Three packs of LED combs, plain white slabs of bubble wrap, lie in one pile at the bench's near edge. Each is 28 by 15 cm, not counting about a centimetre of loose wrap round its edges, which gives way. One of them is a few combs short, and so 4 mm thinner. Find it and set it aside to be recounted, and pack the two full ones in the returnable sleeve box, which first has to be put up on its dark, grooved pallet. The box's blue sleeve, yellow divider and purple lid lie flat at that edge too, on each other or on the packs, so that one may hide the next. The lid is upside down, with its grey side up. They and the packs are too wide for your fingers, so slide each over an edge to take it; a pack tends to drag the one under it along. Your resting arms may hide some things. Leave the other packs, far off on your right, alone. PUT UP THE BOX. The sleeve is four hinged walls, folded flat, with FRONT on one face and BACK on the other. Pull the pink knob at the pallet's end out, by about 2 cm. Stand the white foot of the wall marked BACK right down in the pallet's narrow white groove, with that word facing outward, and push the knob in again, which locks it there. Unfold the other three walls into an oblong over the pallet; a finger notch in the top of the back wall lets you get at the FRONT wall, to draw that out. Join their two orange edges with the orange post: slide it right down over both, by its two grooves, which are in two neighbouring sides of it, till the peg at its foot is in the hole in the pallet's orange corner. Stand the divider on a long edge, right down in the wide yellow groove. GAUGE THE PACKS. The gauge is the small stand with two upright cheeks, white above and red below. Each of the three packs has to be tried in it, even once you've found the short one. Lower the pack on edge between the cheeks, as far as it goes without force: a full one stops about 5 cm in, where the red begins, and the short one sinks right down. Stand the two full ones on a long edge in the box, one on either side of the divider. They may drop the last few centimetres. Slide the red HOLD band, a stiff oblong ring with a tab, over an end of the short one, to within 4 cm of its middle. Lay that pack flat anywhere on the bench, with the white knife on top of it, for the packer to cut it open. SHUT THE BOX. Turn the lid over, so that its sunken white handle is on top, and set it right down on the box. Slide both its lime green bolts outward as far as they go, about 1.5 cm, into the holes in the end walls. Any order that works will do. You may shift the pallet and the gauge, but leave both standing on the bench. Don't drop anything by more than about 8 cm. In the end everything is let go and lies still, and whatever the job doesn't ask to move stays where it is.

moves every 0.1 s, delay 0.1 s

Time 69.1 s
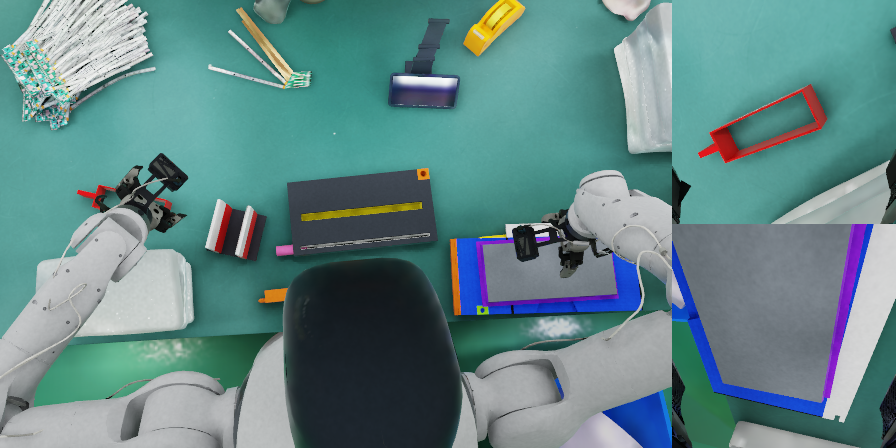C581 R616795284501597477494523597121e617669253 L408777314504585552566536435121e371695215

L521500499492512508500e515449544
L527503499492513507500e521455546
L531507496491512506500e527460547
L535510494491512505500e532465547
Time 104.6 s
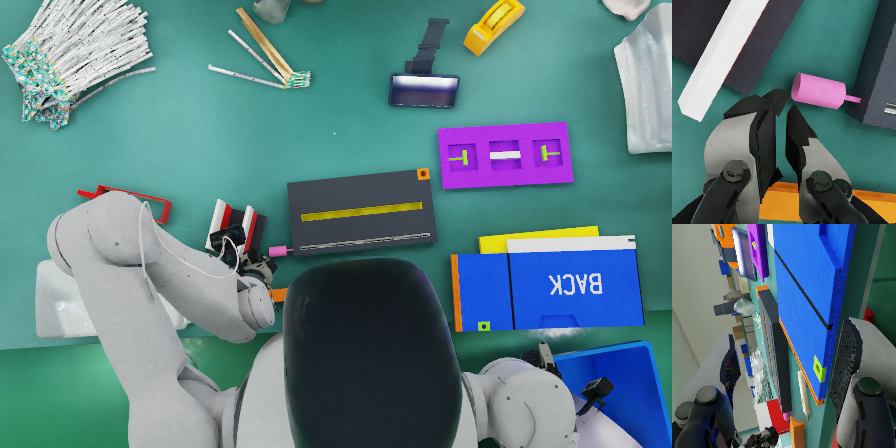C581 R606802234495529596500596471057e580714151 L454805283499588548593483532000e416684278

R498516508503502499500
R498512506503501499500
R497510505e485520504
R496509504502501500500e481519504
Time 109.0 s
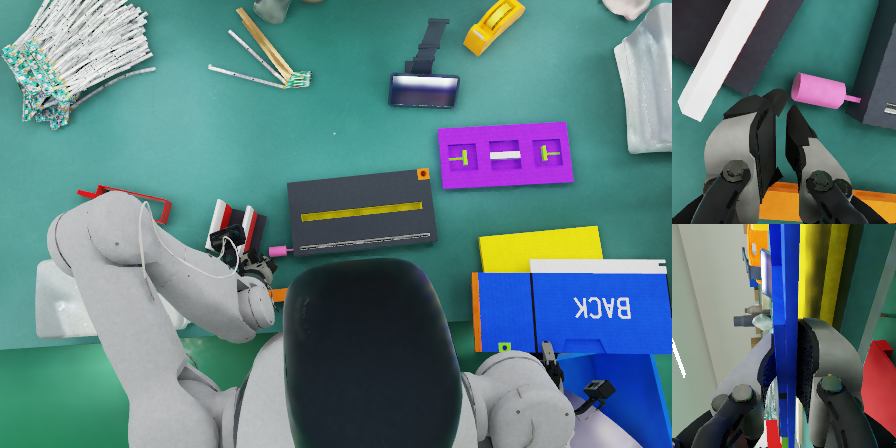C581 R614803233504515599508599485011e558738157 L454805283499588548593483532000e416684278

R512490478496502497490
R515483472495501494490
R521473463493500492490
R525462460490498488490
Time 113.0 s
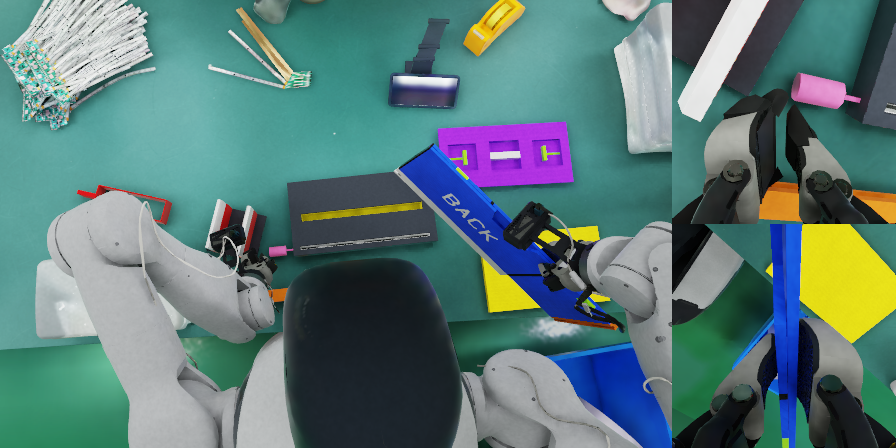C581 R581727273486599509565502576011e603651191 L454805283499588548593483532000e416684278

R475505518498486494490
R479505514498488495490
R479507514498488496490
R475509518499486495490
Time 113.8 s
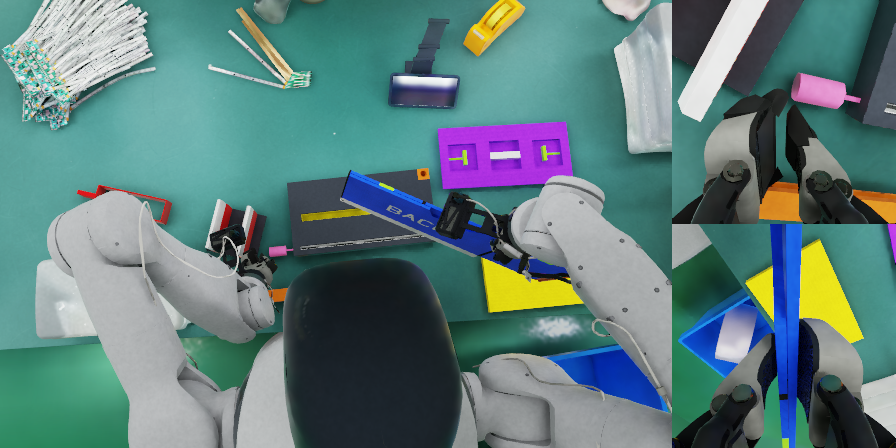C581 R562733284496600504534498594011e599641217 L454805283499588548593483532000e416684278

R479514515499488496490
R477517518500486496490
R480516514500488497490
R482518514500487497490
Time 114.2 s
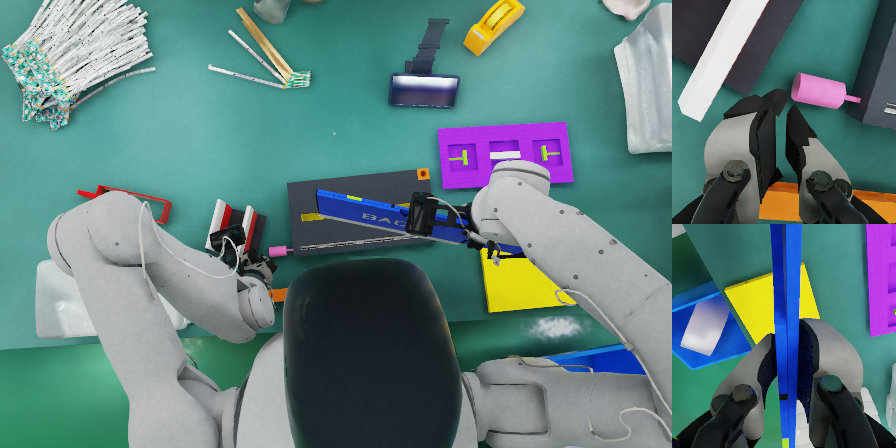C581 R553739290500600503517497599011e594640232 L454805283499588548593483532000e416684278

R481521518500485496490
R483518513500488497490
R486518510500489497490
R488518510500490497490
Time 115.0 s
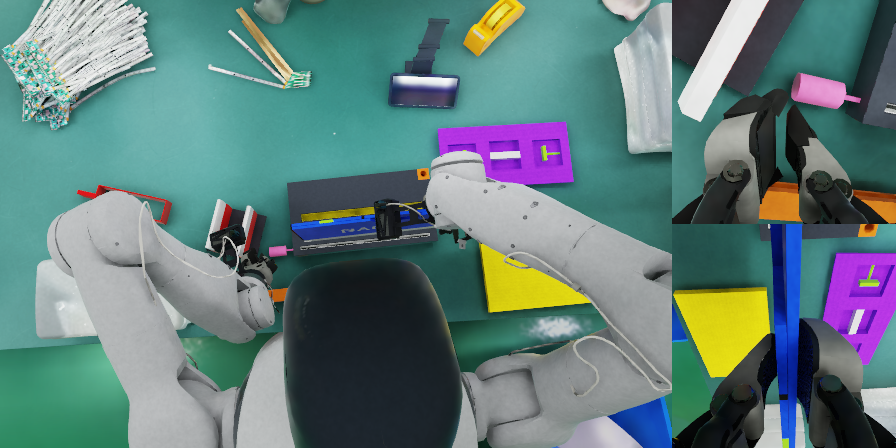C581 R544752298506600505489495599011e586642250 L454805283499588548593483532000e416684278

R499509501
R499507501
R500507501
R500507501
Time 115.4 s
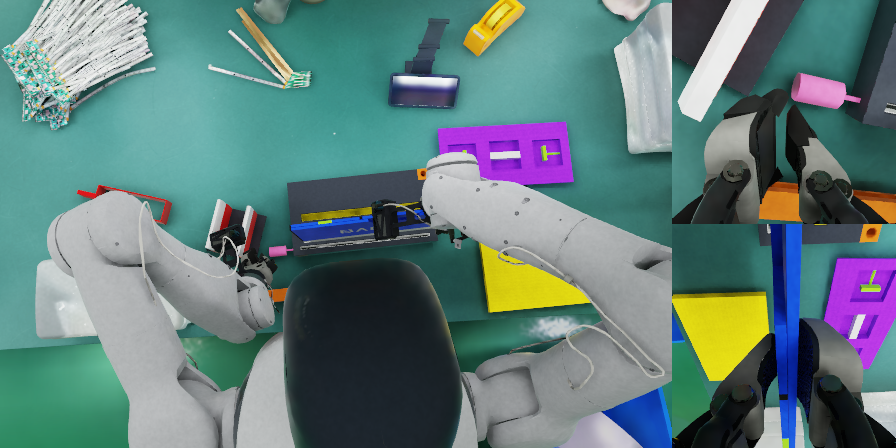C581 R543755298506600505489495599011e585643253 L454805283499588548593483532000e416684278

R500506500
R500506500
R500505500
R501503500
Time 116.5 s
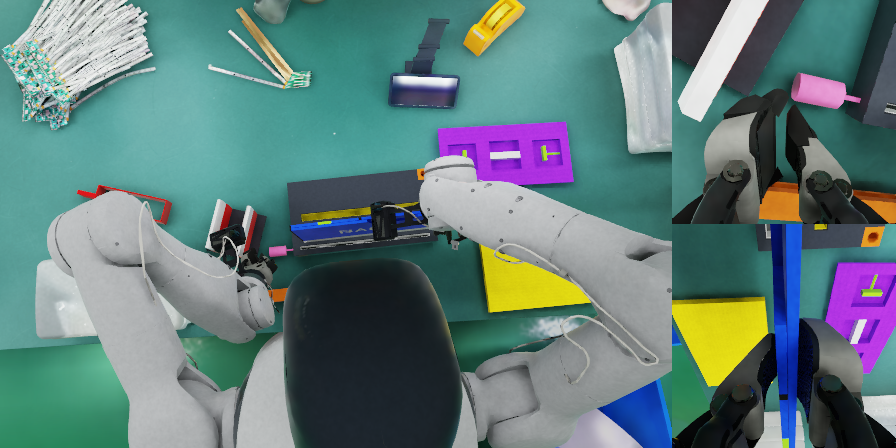C581 R543759298506600505489496599011e584644255 L454805283499588548593483532000e416684278

R498508497
R499506498
R499505497
R499505496
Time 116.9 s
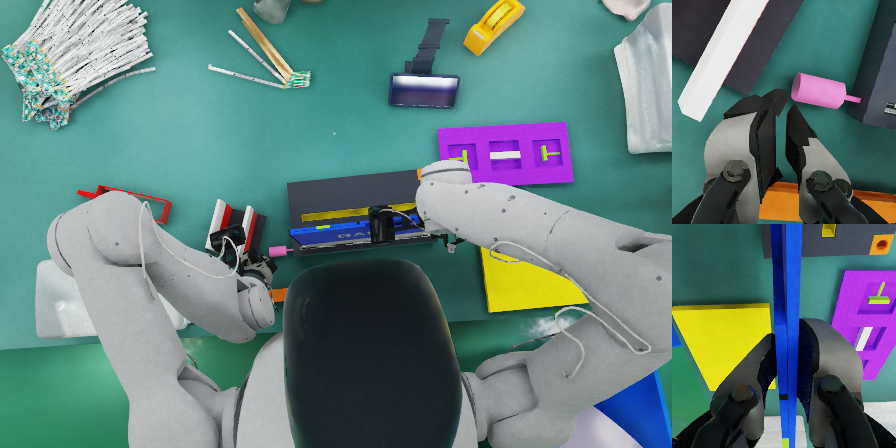C581 R542762297506600505489496599011e583645257 L454805283499588548593483532000e416684278

R500506495
R497506497
R495505499
R492504500
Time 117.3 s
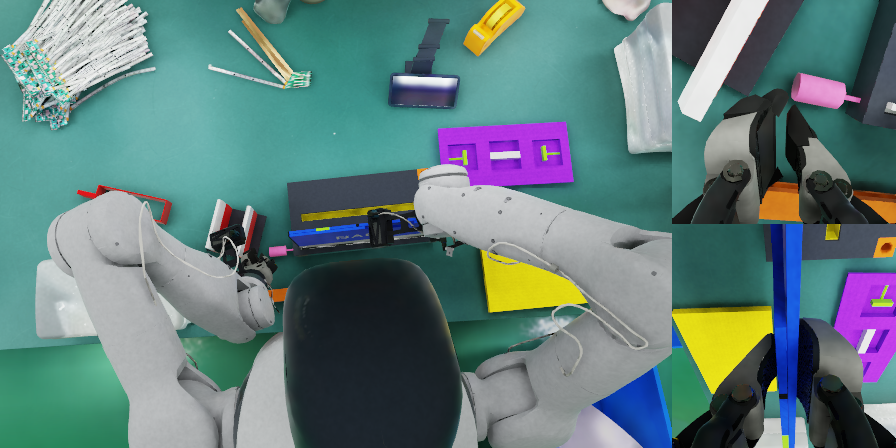C581 R542764296507600505489496599011e582646258 L454805283499588548593483532000e416684278

R489504500
R490507498
R498508499500499502490
R504508501
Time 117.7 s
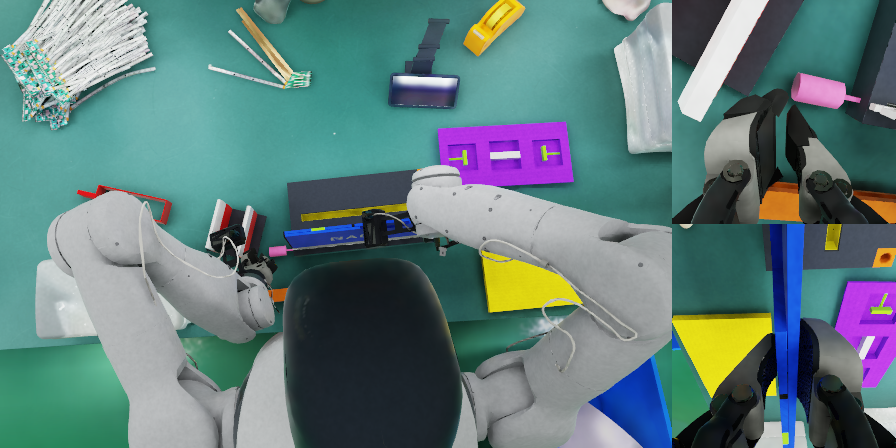C581 R540766296505600505488496599011e581647260 L454805283499588548593483532000e416684278

R504508500499500502490
R505509500
R505510500500501502490
R505510499
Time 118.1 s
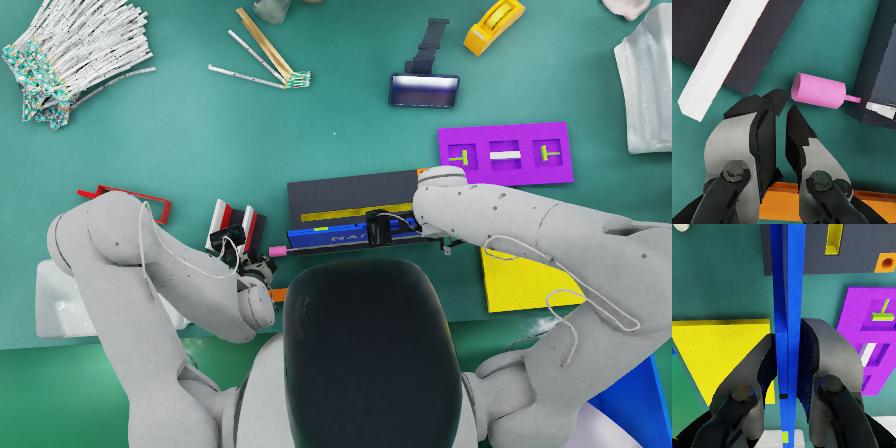C581 R541769296503600504489496599011e583648262 L454805283499588548593483532000e416684278

R504508499500500502490
R504506500
R503505500
R503505500500500501490
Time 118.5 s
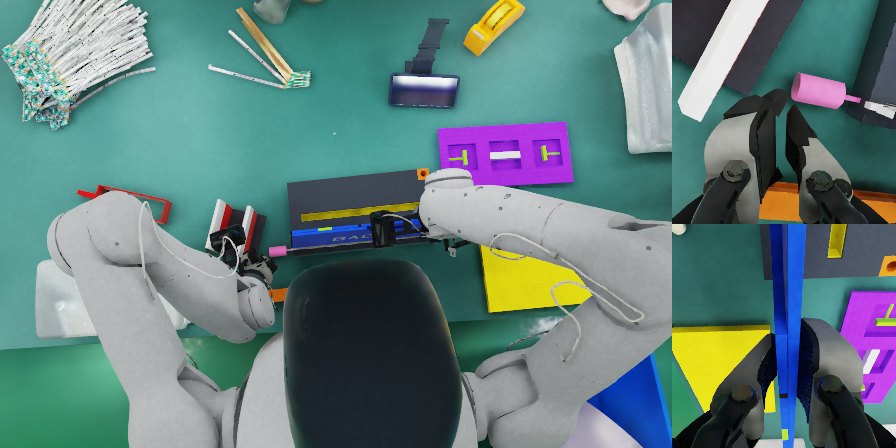C581 R543772296501600504489496599011e585650263 L454805283499588548593483532000e416684278

R503506500
R503505500
R502504500
R502504499
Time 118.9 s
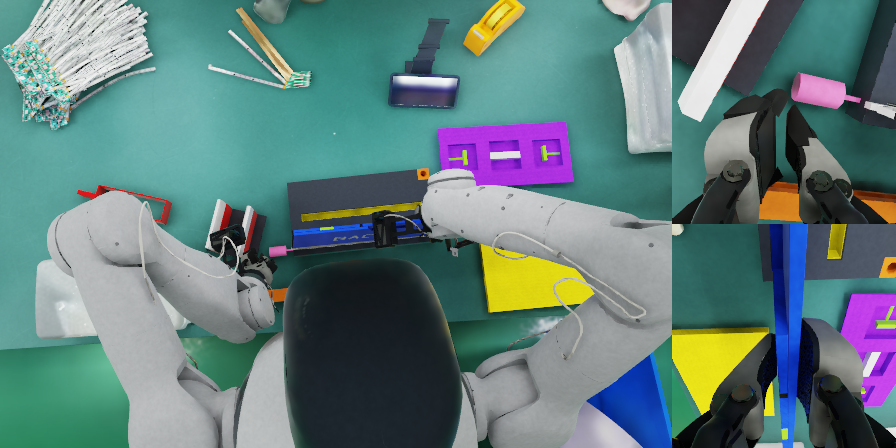C581 R543773297500600505489495599011e586651263 L454805283499588548593483532000e416684278

R502503499
R502503499
R502503499
R502503499
R502503498
R502503498
R502503498
R502503498
R502503498
R502503498
R502503498
R505501497
R508499497
R511499497
R511500499
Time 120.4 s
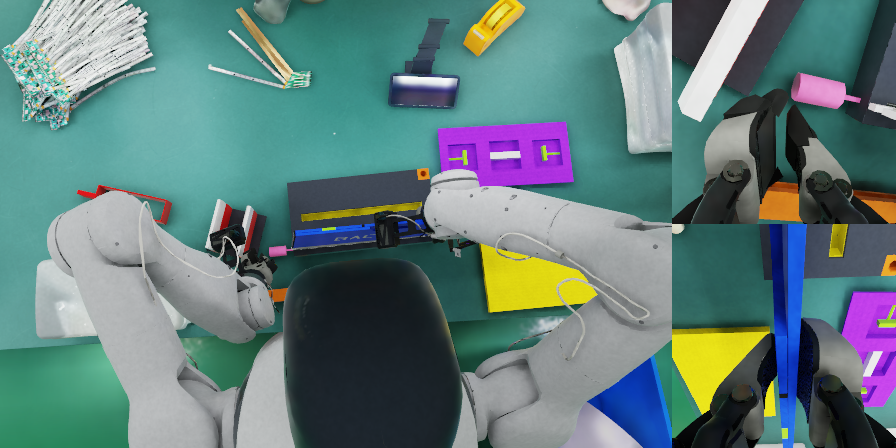C581 R545773296500600504489496599011e587650262 L454805283499588548593483532000e416684278

R508500500
R505500500
R506500499
R507499499
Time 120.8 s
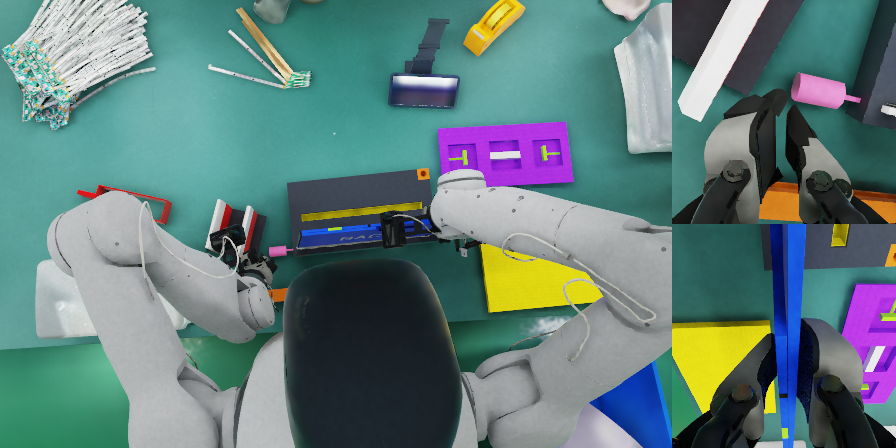C581 R547773296500600504489495599011e589651261 L454805283499588548593483532000e416684278

R507499500
R506500500
R504500500
R502499500
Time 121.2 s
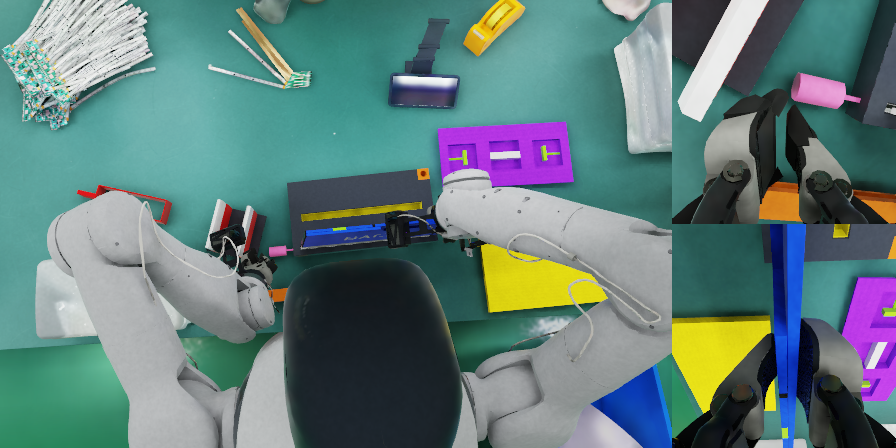C581 R549773296500600504489496599011e590650261 L454805283499588548593483532000e416684278

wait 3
R500500499
R498500499500500498490
R496499498500500496490
R495500499500500496490
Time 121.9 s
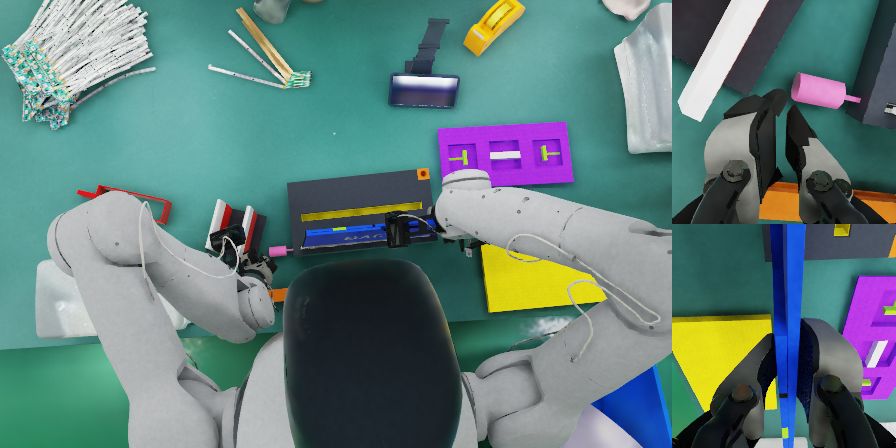C581 R549772296502600504489496599011e588650261 L454805283499588548593483532000e416684278

R495501499500500496490
R495501500500500497490
R495501500500500497490
R495501500500500497490
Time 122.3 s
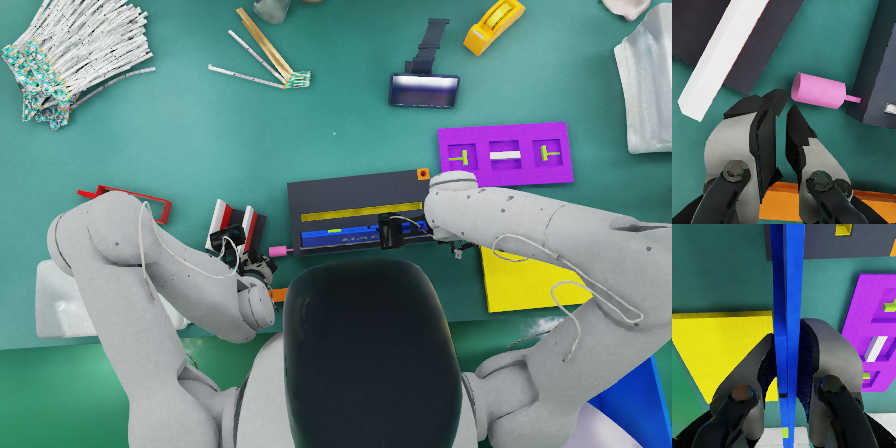C581 R547773296506600505489496599011e584649262 L454805283499588548593483532000e416684278

R495501500501500497490
R495502500501500497490
R495503500
R496505501
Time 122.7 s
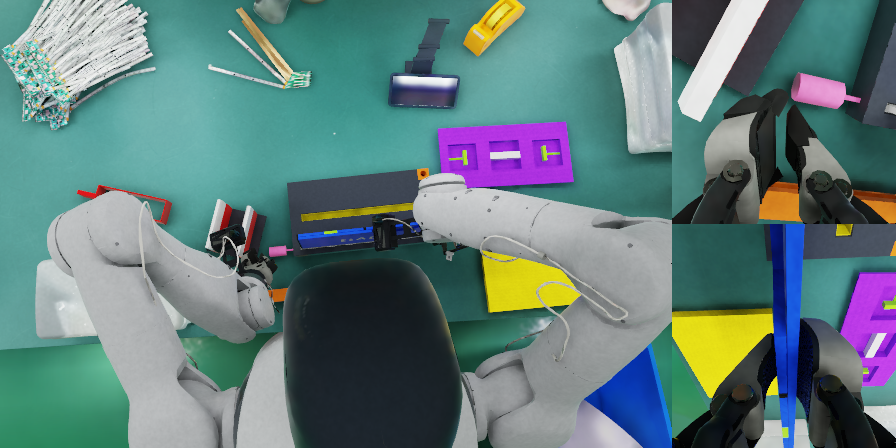C581 R546773295510599505489496599011e580649264 L454805283499588548593483532000e416684278

R497504501
R498503499
R498503498
R498503498
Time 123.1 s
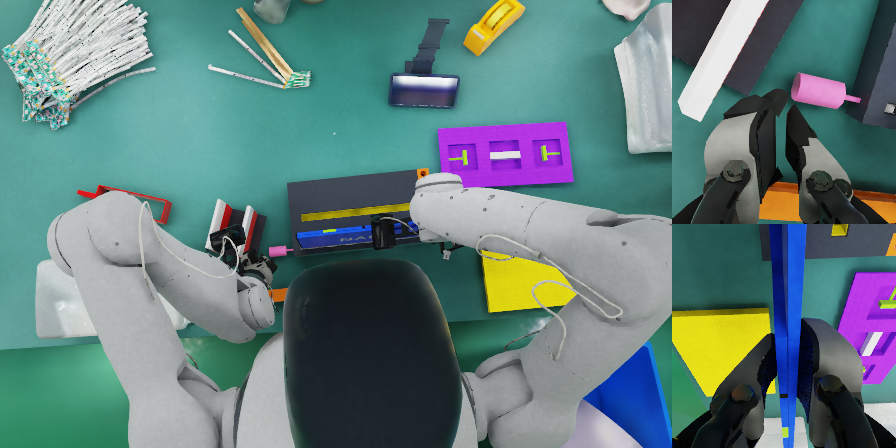C581 R545773296511599506489495599011e579649264 L454805283499588548593483532000e417685278

R498503498
R498503498
R498503498
R498503498
R498503498
R498503498
R498503498
R498503498
R498503498
R498503498 L498511505500500506500
R498503498 L496522509500500512500
R498503498 L499526509500500511500
R498503498 L500524506499500508500
R498503498 L500515504499500505500e526508506
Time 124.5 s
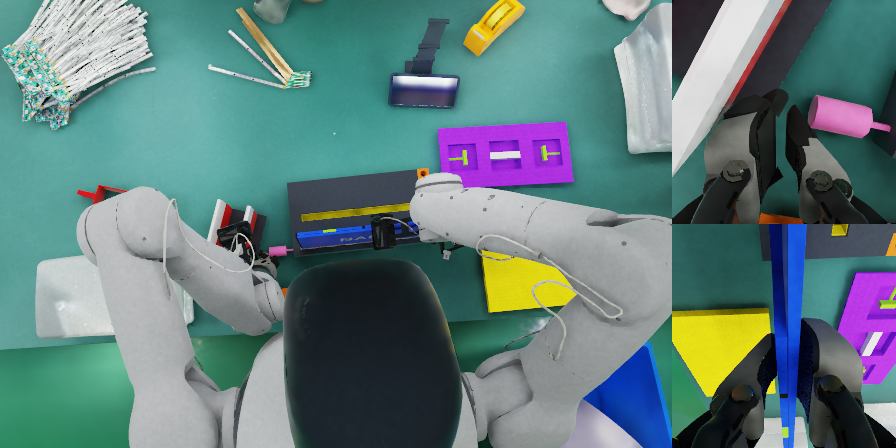C581 R545773296511599506489495599011e579649264 L452814286486587547594497533000e425691281

R498503498 L505509502e525502504
R498503498 L507507502
R498503498 L509505502
R498503498 L510502500
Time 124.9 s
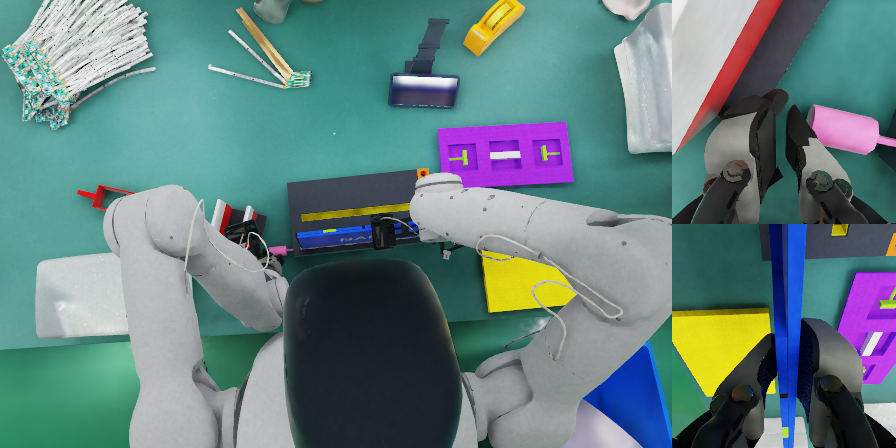C581 R545773296511599506489495599011e579649264 L454817287484587547594499533000e432693283

R498503498 L510500501e520497501
R498503498 L507500501e521494501
R498503498 L506499503
R498503498 L506499503
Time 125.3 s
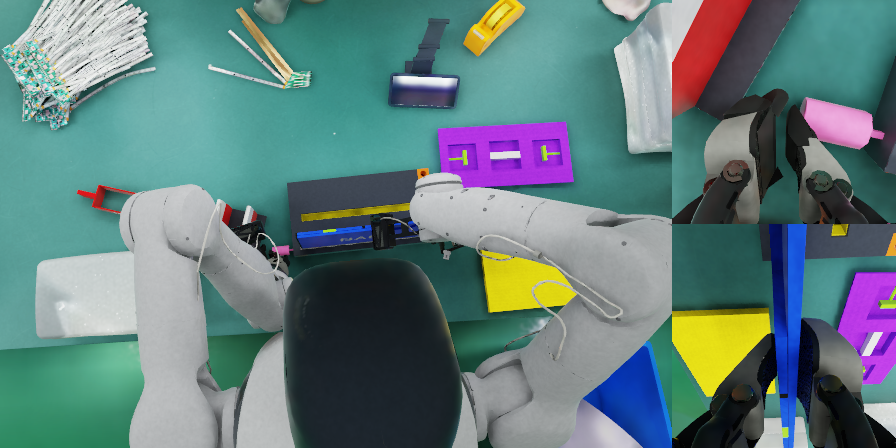C581 R545773296511599506489495599011e579649264 L457817286484587546594500533000e437693284

R498503498 L508499503
R498503498 L508500503e517496500
R498503498 L505500503e515496500
R498503498 L502499503
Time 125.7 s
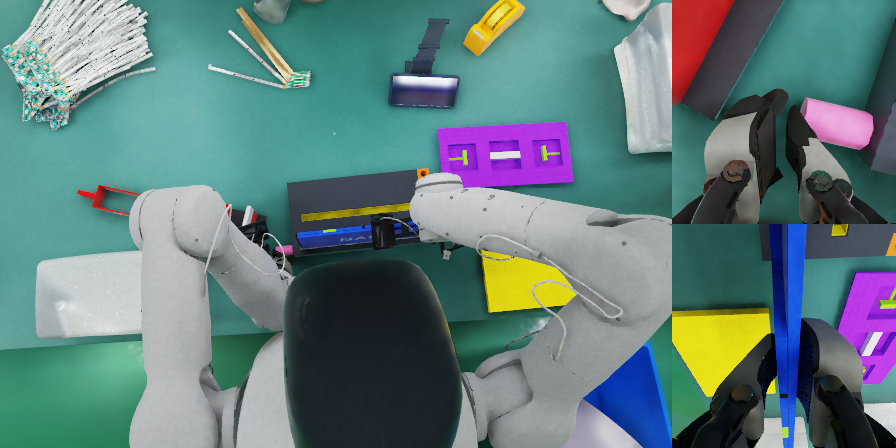C581 R545773296511599506489495599011e579649264 L459817286484587546594500533000e440692284

R498503498 L501499503
R498503498 L501499503
R498503498 L501499503
R498503498 L501499503
R498503498 L501499502
R498503498 L501499502
R498503498 L501500502
R498503498 L501500502
R498503498
R498503498
R498503498
R498503498
R498503498
R498503498
R498502498499500500526 L496486499
R498502498499500500526 L490472498
R498500499499500500521 L488472494
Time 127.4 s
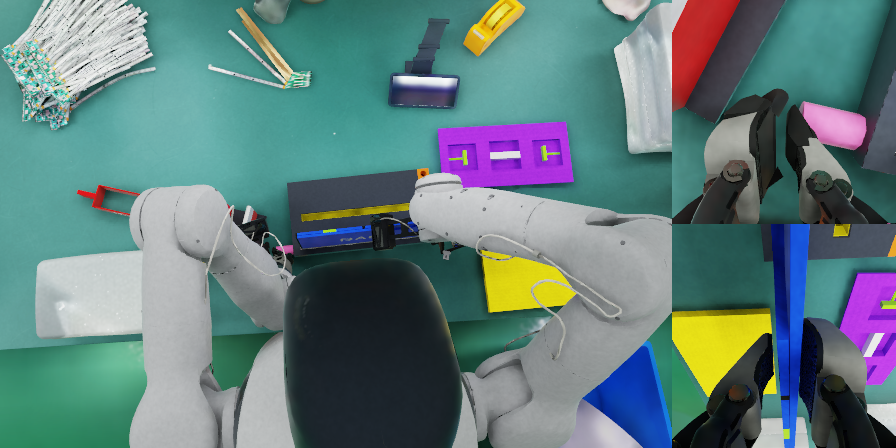C581 R545774296511599505489496599032e579649264 L458811287485587548595499533000e440686283

R498500500500500500505 L491471498498501502514
L492468501497502503507
L494465505497502502500
R489499499499500503500 L490467506495503504505
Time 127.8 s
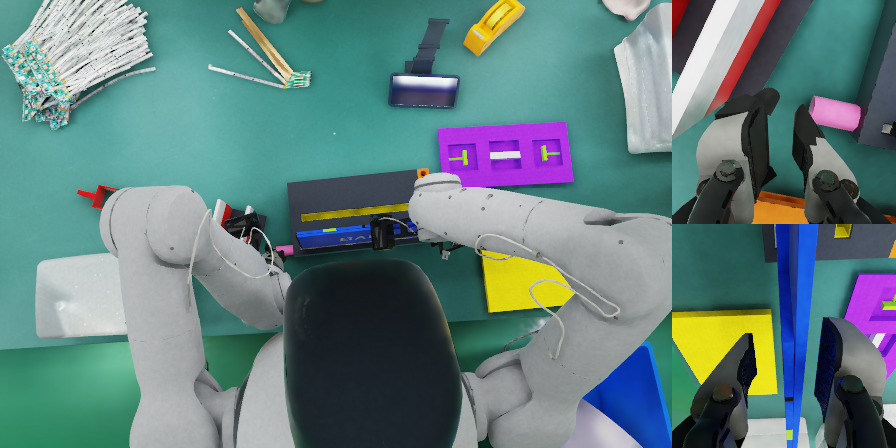C581 R545774296511599505489496599036e579649265 L455801288484588546595502530007e436674279

R479498499498500505500 L486468510494504505507e490455476
R474498500498499506500 L485467513494504505505
R483499501499499503500 L488478508497502504500
R483499500499500503500 L486481507497504503517
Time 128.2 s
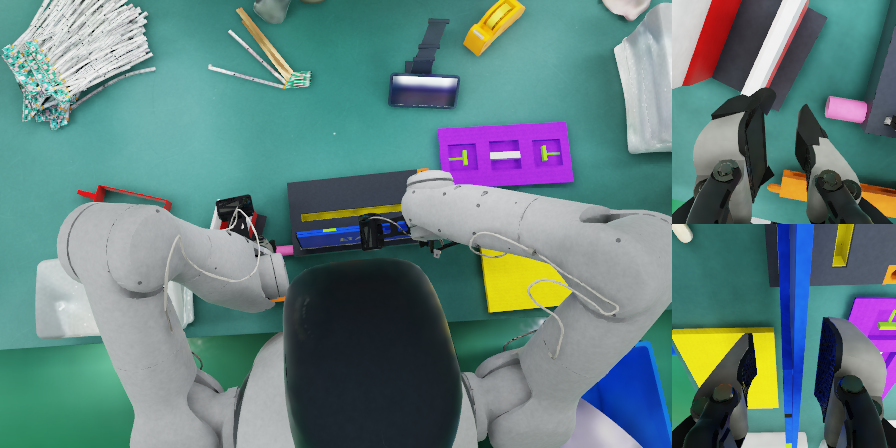C581 R537773295505600503489498599036e578650266 L450788293480590540596510524012e432656269

R477498500498500505500 L480479504492507504517
R474498500498499506500 L477474510493506504510
R477498500499500503500 L477484514494509503515
R480499499499500501500 L477494516494514502514
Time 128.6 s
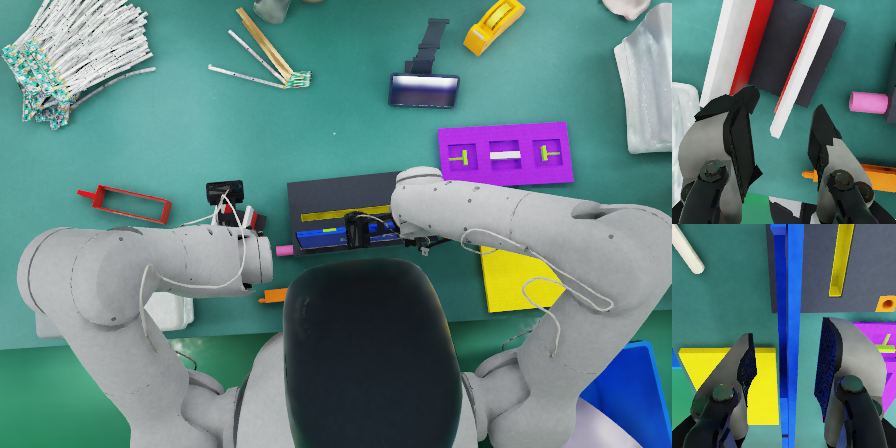C581 R529772295499600500489500599036e576651267 L444781295481592533598516512030e428648261

R487500501500499501464 L477503512494515501519
R494500501500500500464 L478508509495515501512
R498500501500500500477 L478511503494516501516
L479512500494516500510
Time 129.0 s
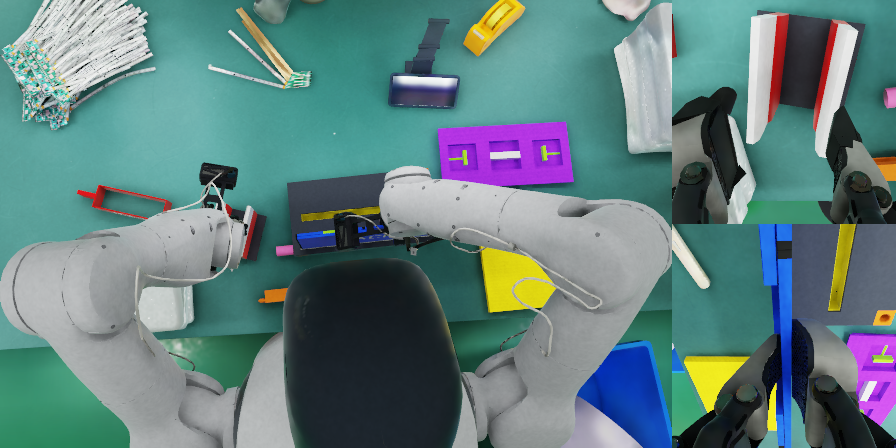C581 R525772294499600499489500599005e573651268 L437781300488595530598516486053e426646259

L478512496494516501514
L477512494493515501509
R499500506 L476510491492515501513
R498500512 L475507490493516501509
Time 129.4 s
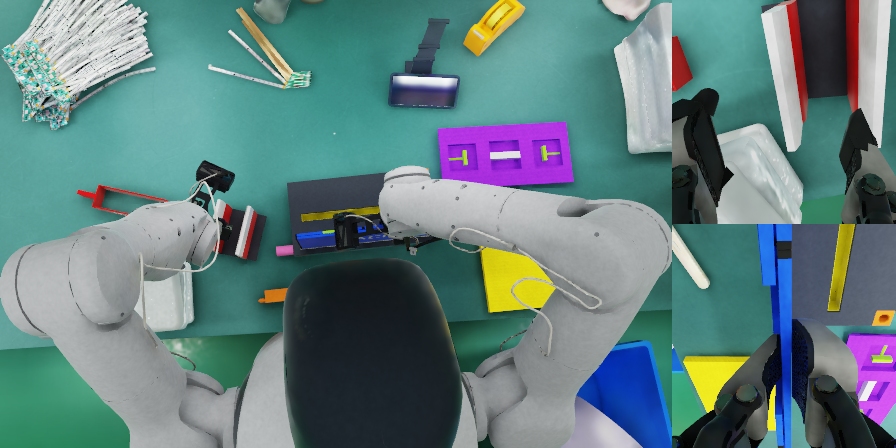C581 R525772295498600499488501599005e573652269 L429786299497597523589513457071e425647260

R494500524 L475505487493515500514
R491500534 L475503486493514500509
R491500528 L481502490495508501505
R487500526 L481500490495508500510
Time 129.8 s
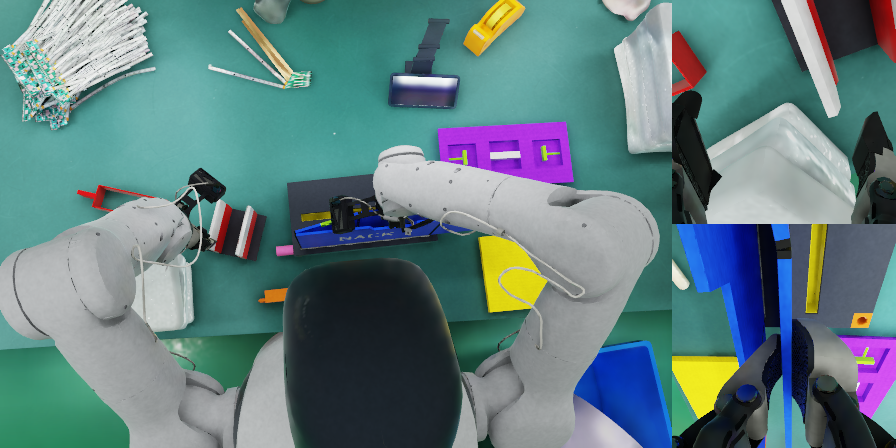C581 R522772304499600499488501599005e569655272 L421786295501599515579509439083e423648259

R482499529 L477498485493513499509e488500495
R484499523 L479498489495508500506
R480499521 L479495489496508500509
R475499524 L476493484494512499508
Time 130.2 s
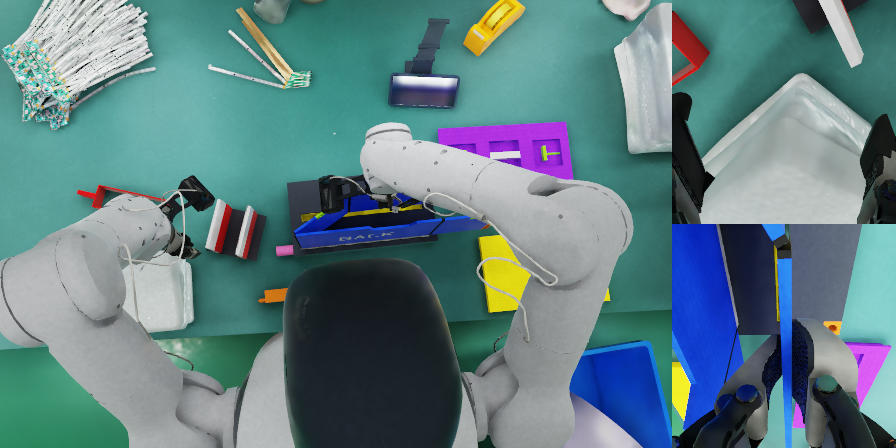C581 R517772313500600499489501599005e564659276 L413785289504600506567502426095e420647258

R478499519 L479494488495508500505
R475500516 L478492488495508499500
R470500517 L474489484494512498500
R473499513 L477491489496508499500
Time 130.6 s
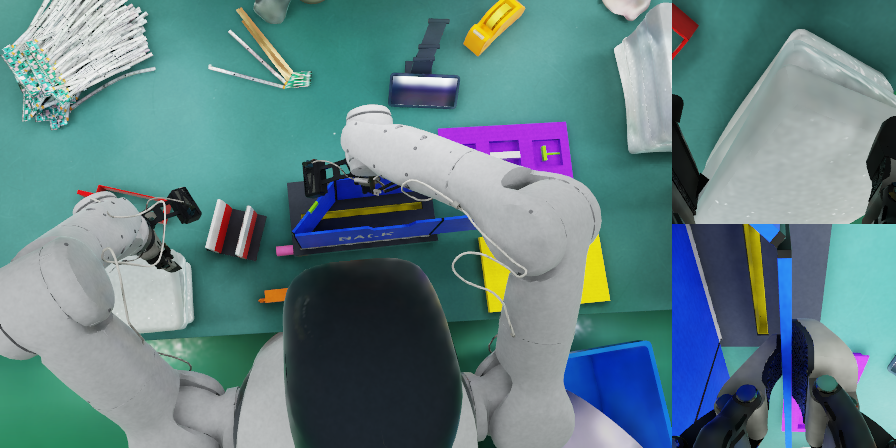C581 R508772321500600500489500599005e557663279 L404781283506600497553494415099e417646255

R471499510 L479491489496509499500
R466500510 L475489485495513498500
R470500507 L479491489496508498500
R472500503 L479492491496509498500
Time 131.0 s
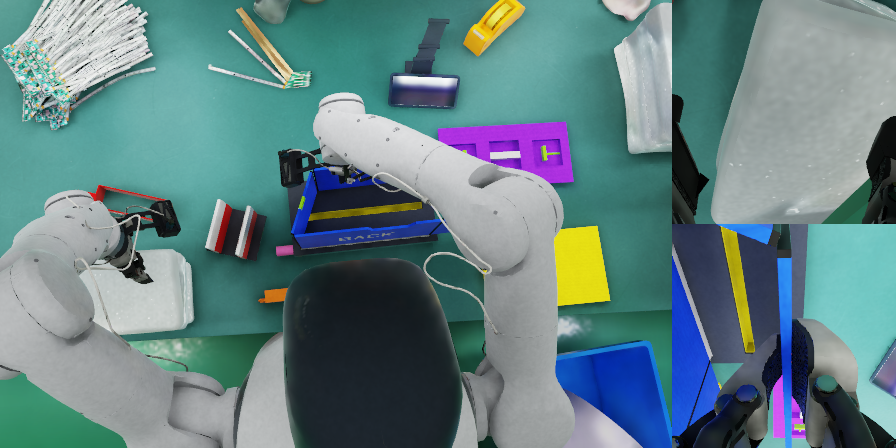C581 R497772325499600500489500599005e548668281 L395777278507599490540488409099e412645250

R470500502 L475491488494514498500
R476500500e493513505 L482495492496508499500
R484501499e500512506 L485498495496506499500
R488502499 L483499492495509499500
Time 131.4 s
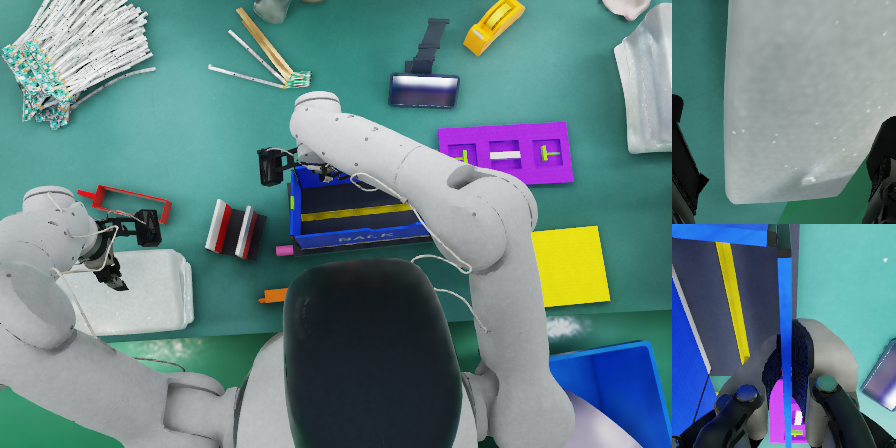C581 R489772325499600500488500599005e544672281 L387773274506598481524480405099e408646248

R488502499 L483500494495509499500e499506508
R492501499 L492501495497505499500e508503512
R495500498 L490502494496504501500
R497500498e505505504 L490502493495504501500
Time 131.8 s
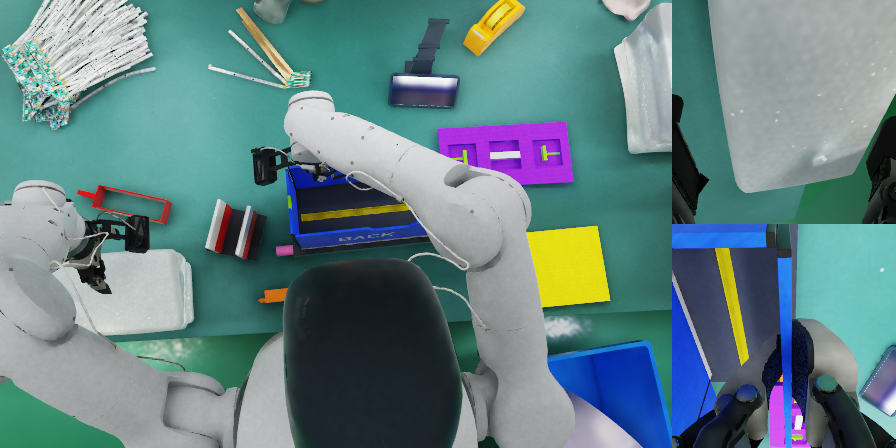C581 R487773325499600500489500599005e543674282 L382773273504597476514476404099e408648250

R497500498e507506504 L491503495496504500500
R498501498 L495503496497503499500e510505514
R498501499 L496503496497502499500e514504516
R499500499 L492502494497503501500
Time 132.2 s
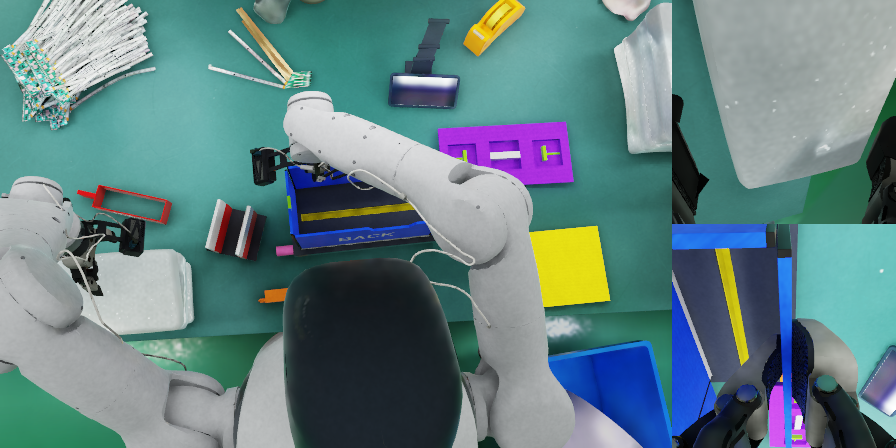C581 R487773325499600500489500599005e544675283 L379773272503596472509472405099e409650253

L493502494497502501500
L495502495497502500500e508505510
Re506505504 L496503496e511505512
Re506505503 L497502496
